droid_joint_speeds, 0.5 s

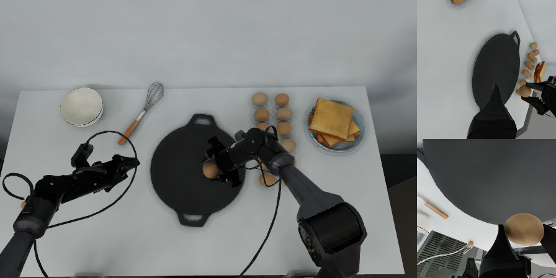R joints 22 109 -73 40 53 57, 320 -45 100, -6 56 -83, -86 -46 -25, 47. L joints 1 80 -41 -63 41 14, 312 173 156, 44 -57 -69, 31 -62 72, 59. Camera 67 -48 985, 36 1 -93, -2 -100 -1

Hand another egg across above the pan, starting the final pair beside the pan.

[0.06, -0.42, 0.42, -0.73, -0.18, -0.34, 0.57, 0.77, -0.03, -0.20, 0.98, 0.29, -1.11, 0.41]
